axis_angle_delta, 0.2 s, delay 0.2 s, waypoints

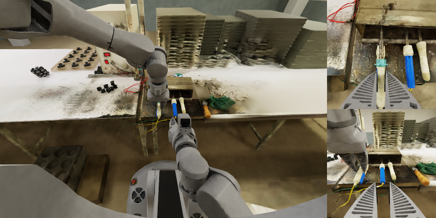R 220 -48 75, 92 1 -38, 1 -100 0, 33. L 337 46 59, 38 1 -93, 2 -100 0, 20. Camera -225 23 544, 75 0 -67, -1 -100 0

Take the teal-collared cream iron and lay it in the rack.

right position: 0.0 0.0 0.0; rotation: -0.65 0.54 0.53 0.1; gripper: 3.4
left position: -0.2 -1.1 -0.1; rotation: -0.16 0.23 0.96 0.9; gripper: 0.0
